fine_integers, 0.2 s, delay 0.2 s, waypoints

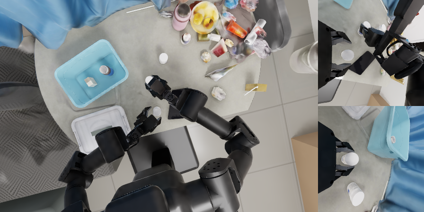R 398 -132 78, 61 36 -71, 50 -86 0, 44. L 238 -96 122, 25 -60 -76, -92 -40 1, 64. Camera 350 -144 1054, -9 1 -100, -33 -94 2
39809,-13152,7789,-26334,-7083,-10938,4380,23754,-9562,12186,22007,-14361,8062,6367

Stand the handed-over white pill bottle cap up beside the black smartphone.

39749,-13189,7384,-26364,-7090,-10860,0,23307,-9823,11797,21990,-14545,8038,6408
